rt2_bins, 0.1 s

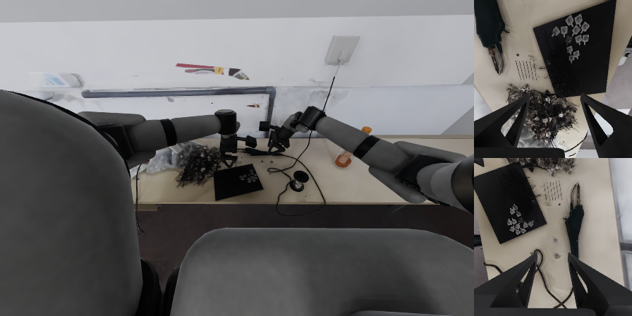R 565 -88 97, 6 42 -91, 99 -15 0, 52. L 515 94 91, 1 -1 -100, -100 0 -1, 89. Base. Camera 63 61 559, 69 0 -72, 0 -100 0

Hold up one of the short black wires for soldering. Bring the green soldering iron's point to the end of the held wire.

0 128 128 128 128 128 128 109 128 128 128 128 128 128 3 132 128 128
